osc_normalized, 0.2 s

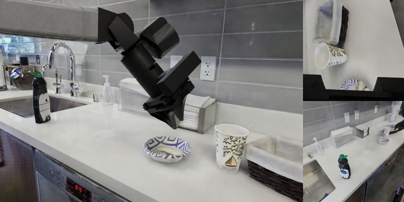R 429 -168 151, 49 -43 -76, -83 2 -55, 26. Camera 70 -452 304, 68 70 -22, 72 -69 2

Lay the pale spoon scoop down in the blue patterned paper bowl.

done
